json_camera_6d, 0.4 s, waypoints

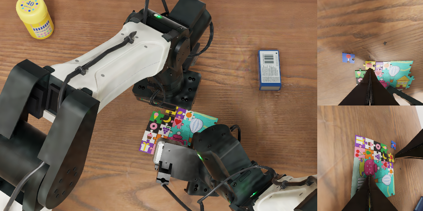R 49 77 874, -42 -25 87, 23 -96 -16, 0. L 22 -5 894, 10 37 92, 94 27 -21, 0. Camera 850, -5 -40 -92
{"right": {"position": [0.049, 0.077, 0.874], "rotation": [-0.879, -0.132, -0.458, 0.230, -0.959, -0.164], "gripper": 0.000}, "left": {"position": [0.022, -0.005, 0.894], "rotation": [0.324, -0.890, 0.321, 0.940, 0.267, -0.211], "gripper": 0.000}}

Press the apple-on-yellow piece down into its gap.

{"right": {"position": [0.062, 0.100, 0.889], "rotation": [-0.902, -0.142, -0.408, 0.202, -0.974, -0.107], "gripper": 0.000}, "left": {"position": [0.029, -0.023, 0.908], "rotation": [0.310, -0.925, 0.220, 0.943, 0.270, -0.197], "gripper": 0.000}}
